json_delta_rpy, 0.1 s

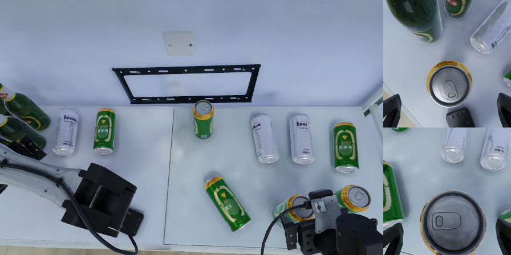R 173 -188 155, 57 40 -72, 58 -82 0, 98. L 12 513 204, 13 38 -92, 94 -33 0, 98. Camera -1 3 787, 42 21 -88, 37 -93 -5

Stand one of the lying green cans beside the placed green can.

{"right": {"position": {"x": 0.9, "y": 0.4, "z": -7.4}, "rotation": {"roll": -0.3, "pitch": 0.4, "yaw": 0.0}}}
